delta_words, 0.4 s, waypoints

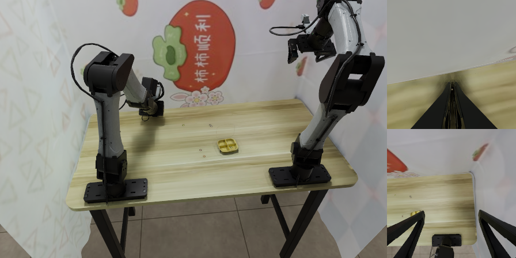R 382 413 838, -4 89 46, 100 1 9, 98. L -176 711 934, 5 72 69, 100 -1 -7, 8. Camera 724, 0 66 75, 100 0 0

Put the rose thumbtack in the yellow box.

R right 0 L right 21 up 37 near 13 tipnear 1 close 8
